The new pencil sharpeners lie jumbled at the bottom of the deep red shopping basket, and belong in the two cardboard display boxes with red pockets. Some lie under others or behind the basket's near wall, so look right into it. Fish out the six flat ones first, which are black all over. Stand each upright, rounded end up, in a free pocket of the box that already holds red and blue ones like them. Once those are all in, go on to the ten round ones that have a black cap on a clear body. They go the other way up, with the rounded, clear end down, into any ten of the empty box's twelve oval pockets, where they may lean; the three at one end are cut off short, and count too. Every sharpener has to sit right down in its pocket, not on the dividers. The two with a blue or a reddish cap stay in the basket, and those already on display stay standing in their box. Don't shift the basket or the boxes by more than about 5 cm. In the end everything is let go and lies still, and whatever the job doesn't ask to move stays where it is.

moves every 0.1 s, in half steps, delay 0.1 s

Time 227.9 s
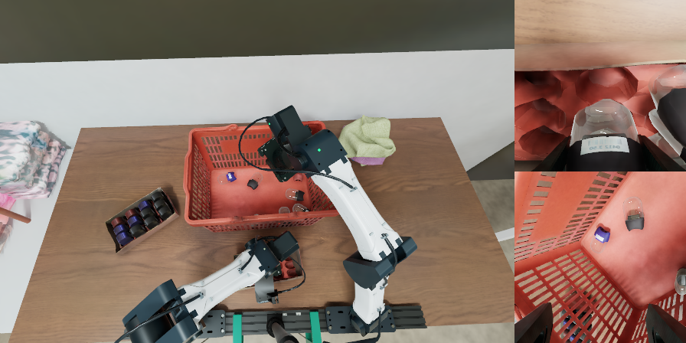C563 R510662341467586540558552437059 L508720277503600506401504484041

L496510498
L496510498
L498508498
L498506498
hold
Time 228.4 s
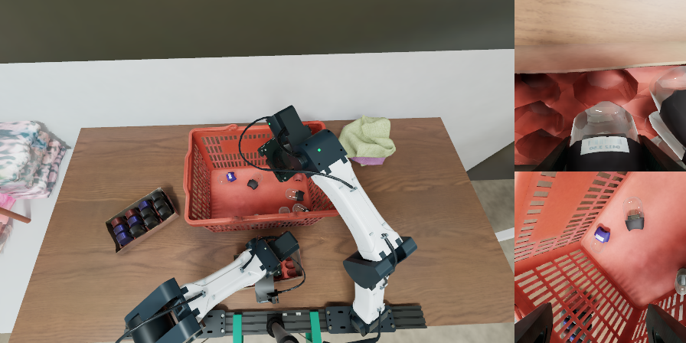C563 R510662341467586540558552437059 L508721277502600505401503484041

hold
hold
L500500500498500500514
L500500500500500500506
hold
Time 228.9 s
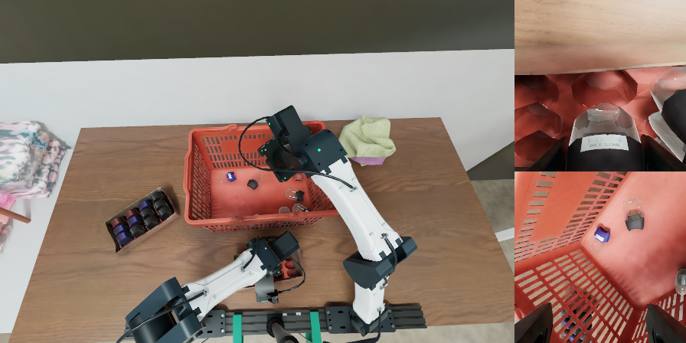C563 R510662341467586540558552437059 L508722277502600504401502484048

hold
hold
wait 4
L500476500
L500454500
R494528504498496490500 L506420504
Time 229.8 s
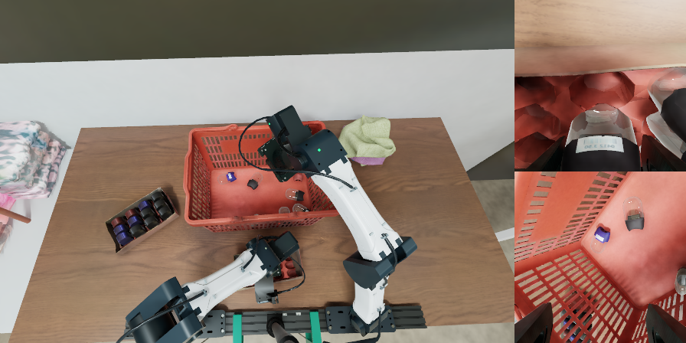C563 R510662341467586540558552437059 L507721276500600503401500484047

R486554505499490482500 L517392513506498490500
R475598511497482468500 L517370519513480475500
R465632510496476458500 L511360521518462463500
R463648510496470450500 L501364522518442451526
R467650513498468448500 L497372524517428443526
